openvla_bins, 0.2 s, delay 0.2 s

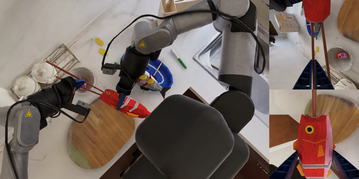R -47 49 842, -30 77 56, 29 -49 82, 77. L -206 -29 841, 48 -38 79, -37 73 58, 5. Camera 1240, 0 -21 -98

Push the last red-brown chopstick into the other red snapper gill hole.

128 128 128 128 128 128 93 130 129 128 128 128 128 0
